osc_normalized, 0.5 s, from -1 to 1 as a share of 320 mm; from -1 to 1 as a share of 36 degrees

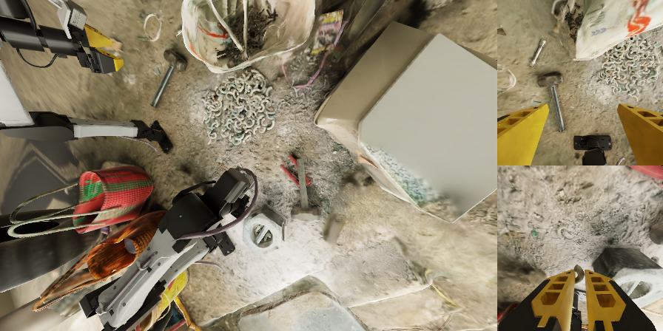R 273 -245 122, -7 -2 -100, 39 -92 -1, 12. L 274 356 304, 49 1 -87, -1 -100 -1, 94. Camera 502 -281 573, -30 22 -93, 73 -58 -37

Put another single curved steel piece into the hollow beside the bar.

[-0.157, -0.323, -0.033, 0.008, 0.000, 0.796, 0.86, 0.000, 0.000, 0.000, 0.000, 0.000, 0.000, -1.00]
